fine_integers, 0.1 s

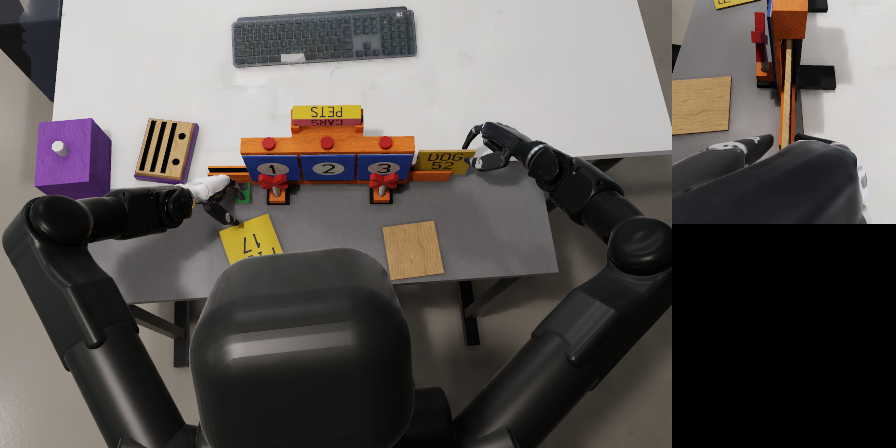R 518 -275 125, -3 71 -70, 100 3 -2, 18, tips -22 94 166, -23 135 174, -27 102 120, -46 104 116, -64 103 111. L 447 177 32, -28 -46 -84, 96 -8 -28, 54, tips -6 82 167, -6 151 177, 7 100 122, 26 105 118, 44 108 116. Camera 55 -34 1146, 31 1 -95, -2 -100 -2
51815,-27459,12542,-17279,-17649,-7059,1806,-2172,9400,16581,-2260,13479,17360,-2690,10165,12022,-4554,10392,11583,-6391,10259,11112,44665,17705,3231,20546,20406,-8164,5387,-630,8177,16653,-590,15150,17665,661,9956,12183,2568,10517,11787,4426,10830,11551

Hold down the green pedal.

51774,-29761,13788,-17412,-17613,-6973,2513,-2169,9459,16557,-2252,13407,17336,-2691,10164,12024,-4554,10393,11581,-6389,10260,11108,44669,17606,2948,20532,20376,-8134,5961,-628,8200,16650,-589,15141,17665,660,9956,12181,2568,10517,11787,4426,10830,11551
